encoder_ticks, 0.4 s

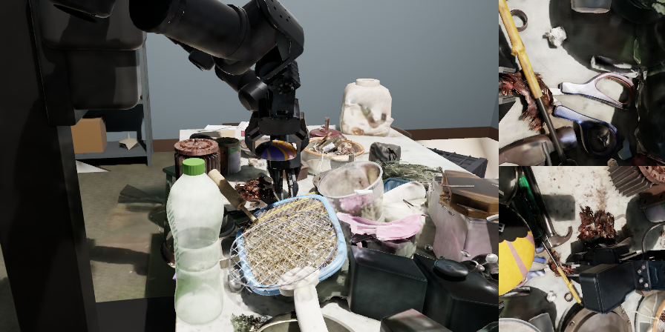R joints -12 -87 34 -126 -33 28 45, 334 -281 202, 9 50 -86, 98 -17 0, 87. L joints -52 1 -87 -67 22 48 -32, 402 -137 24, 1 -41 -91, -100 1 -2, 21. Camera 133 -1102 476, 16 92 -34, 99 -17 1
1912,1060,2439,618,1667,2366,2557,87,1454,2060,1055,1291,2303,2591,1685,21

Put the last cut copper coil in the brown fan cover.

1912,1060,2439,618,1667,2366,2557,46,1451,2109,1058,1221,2314,2626,1688,14
